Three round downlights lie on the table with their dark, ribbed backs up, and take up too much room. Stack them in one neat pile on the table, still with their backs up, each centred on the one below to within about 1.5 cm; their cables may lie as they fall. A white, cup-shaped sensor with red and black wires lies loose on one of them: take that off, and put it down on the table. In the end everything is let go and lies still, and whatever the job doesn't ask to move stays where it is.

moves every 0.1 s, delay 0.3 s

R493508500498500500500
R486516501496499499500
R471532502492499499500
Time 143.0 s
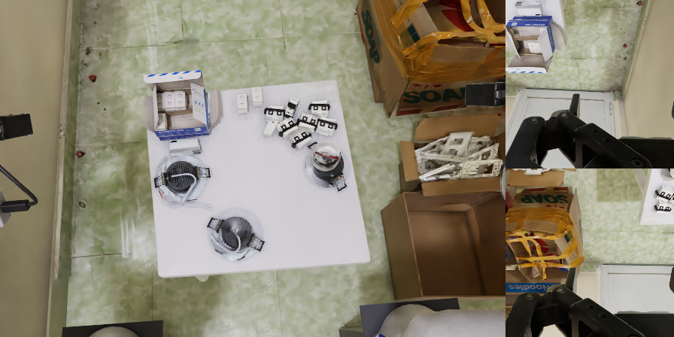C572 R587646328497588547400500492088e581600178 L409645314497588547400501491087e435602166

R458544503489499499500
R447555505486498498500
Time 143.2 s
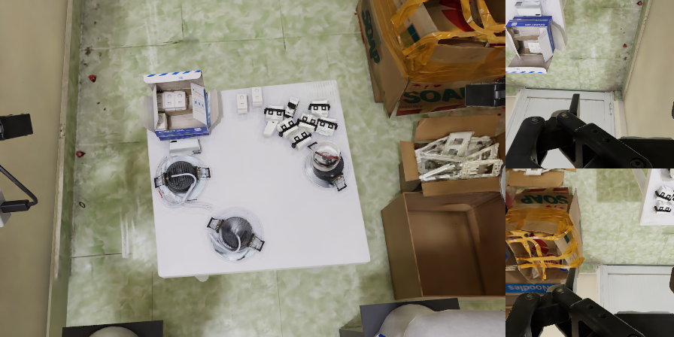C572 R587647328497588546400501492088e581600178 L409645314497588547400501491087e435602166

R442561508485498498500
R440565509485499498500
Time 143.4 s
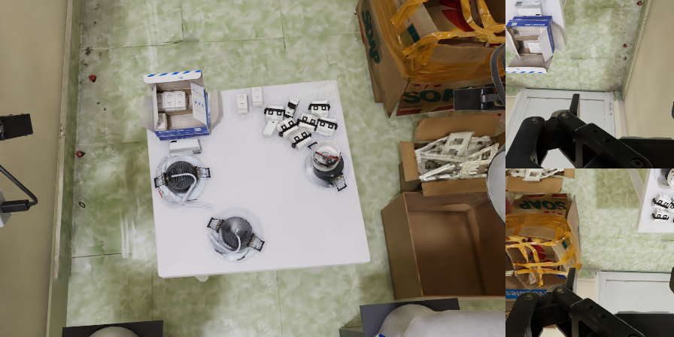C572 R584651328497590543400501491088e582598180 L409645314497588547400501491087e435602166

R440566510485499499500
R441568510485499499500
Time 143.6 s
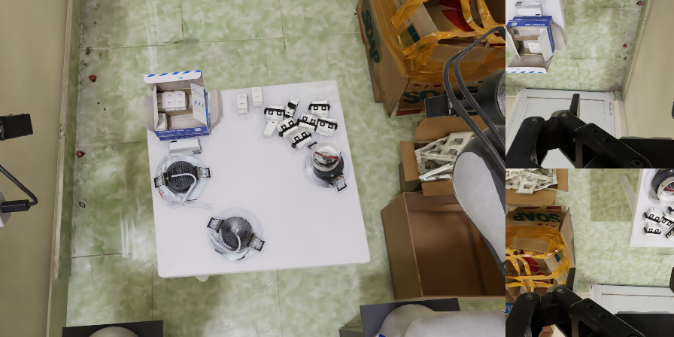C572 R576659327498593536401502489088e582594184 L409645314497588547400501491087e435602166

R442568510485499499500
R444569511484499499500
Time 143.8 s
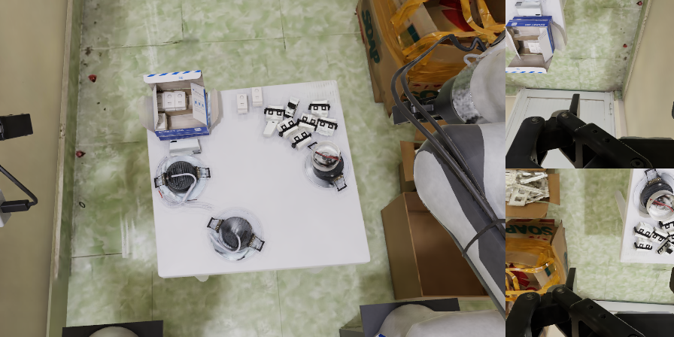C572 R568669328498596529401502488088e583588192 L409645314497588547400501491087e435602166

R445570512484499499500
R451569513484499500500
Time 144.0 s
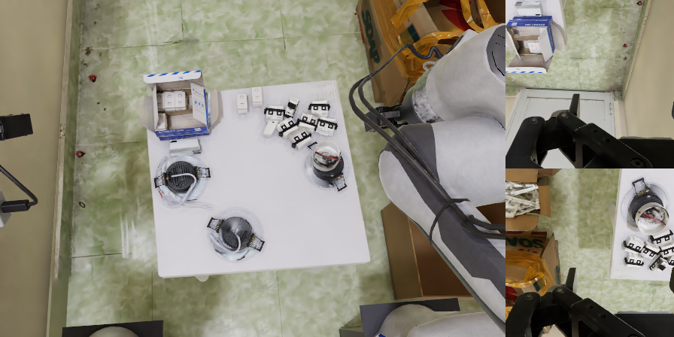C572 R560679328499598522401502486088e582582202 L409645314497588547400501491087e435602166

R457568513485500500500
R466561512490501501500
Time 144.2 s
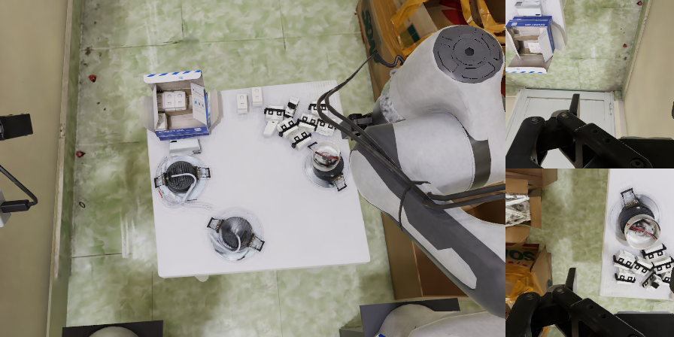C572 R553689329500599514401503485088e580577214 L409645314497588547400501491087e435602166

R473554512494501501500
R482541510
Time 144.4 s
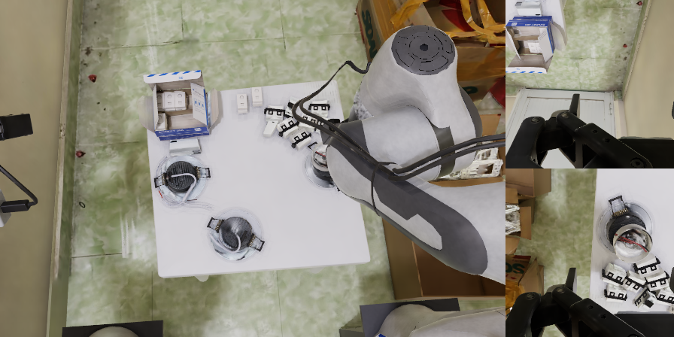C572 R547700329501600507401502483088e577574227 L409645314497588547400501491087e435602166

R489530509
R493516508
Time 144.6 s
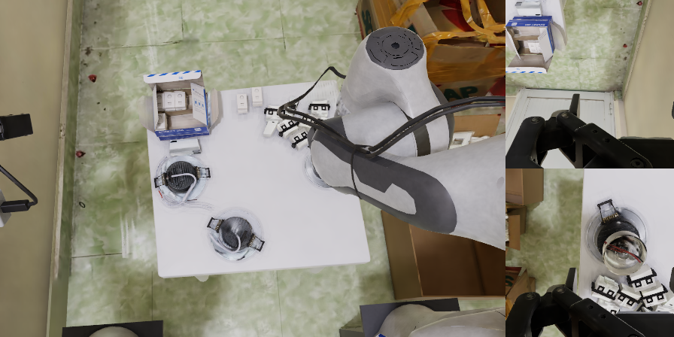C572 R542709330500600501401500483088e575574240 L409645314497588547400501491087e435602166

R496506508
R497499508
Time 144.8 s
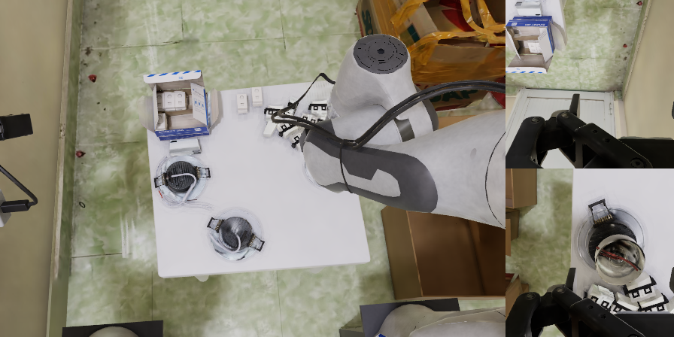C572 R540716330500600499401499483088e573574248 L409645314497588547400501491087e435602166

R498497507
R498497507
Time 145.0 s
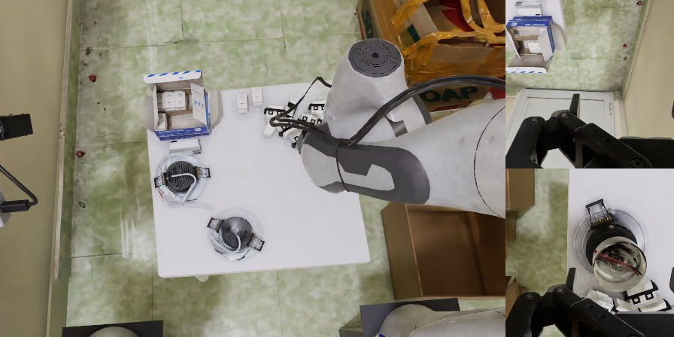C572 R539719331499600498401499483088e573575252 L409645314497588547400501491087e435602166

R499497506
R499497506
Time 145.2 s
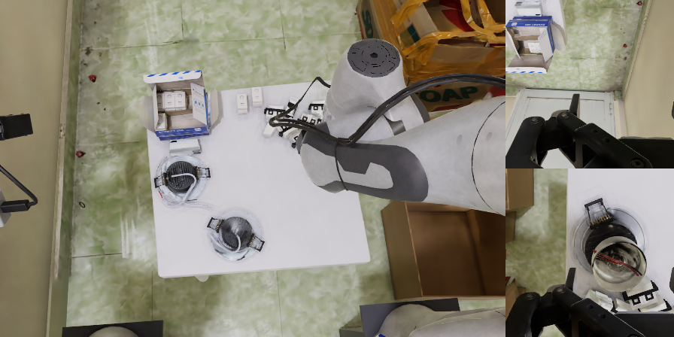C572 R539719331499600498401499483088e572575253 L409645314497588547400501491087e435602166

R499497506
R499497506
R499497505
R499498505
R499499503
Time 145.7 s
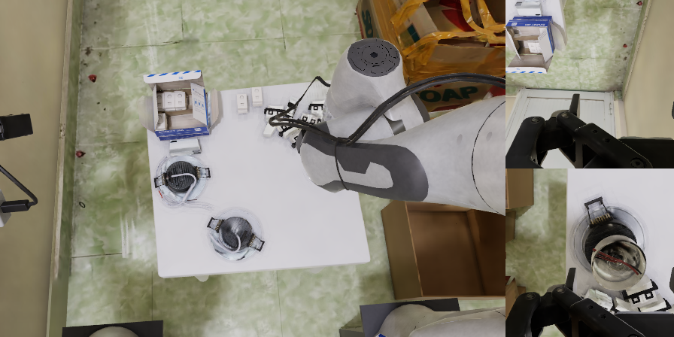C572 R539719331499600498401499483088e572575253 L409645314497588547400501491087e435602166

R500499502
R500500502
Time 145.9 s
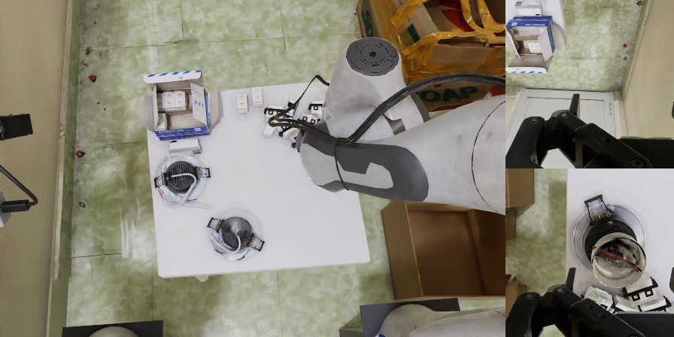C572 R539719332500600499401499483088e572575253 L409645314497588547400501491087e435602166

R501500502
R501500502
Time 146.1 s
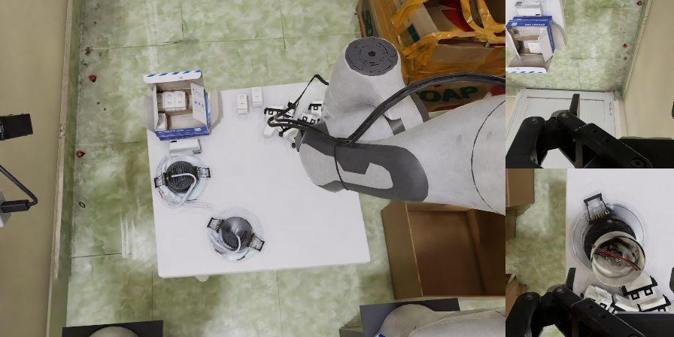C572 R539719332500600499401500483088e572575253 L409645314497588547400501491087e435602166

R501500502
R501500502
R501500502
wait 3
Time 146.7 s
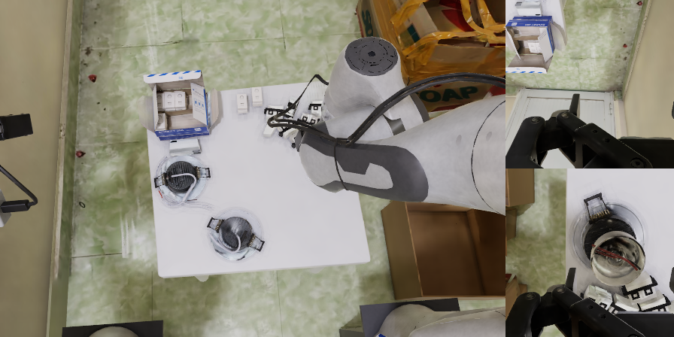C572 R539719332500600499401500484088e572575253 L409645314497588547400501491087e435602166

hold
R498507501
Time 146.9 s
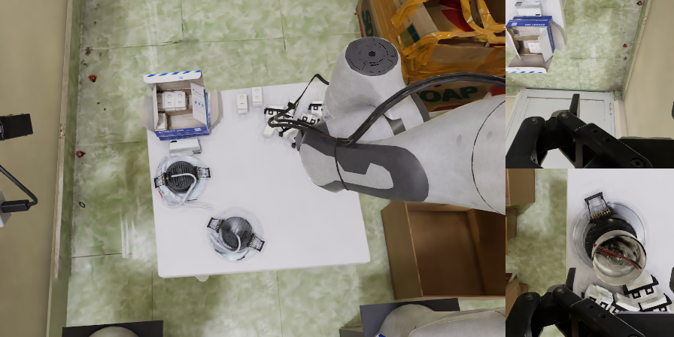C572 R539719332500600500401500484088e572575253 L409645314497588547400501491087e435602166

R496515502
R496523502
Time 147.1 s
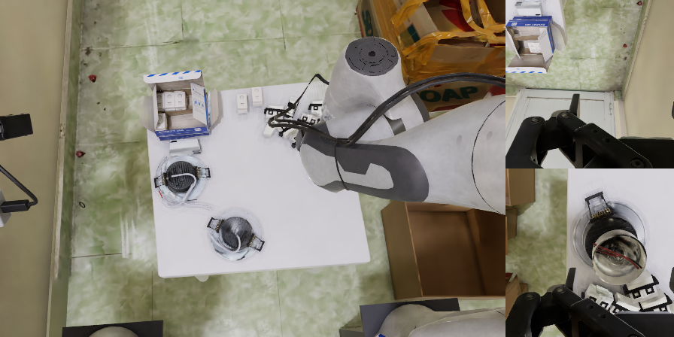C572 R539719333500600500401500484088e572575253 L409645314497588547400501491087e435602166

R496528502
R498528502
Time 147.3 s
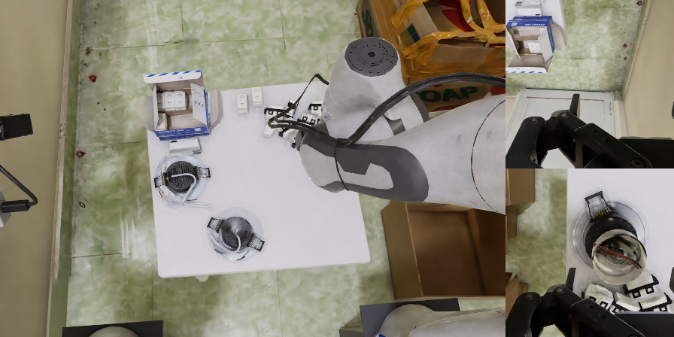C572 R539719333500600500401500484088e572575253 L409645314497588547400501491087e435602166

R498526502
R499520502
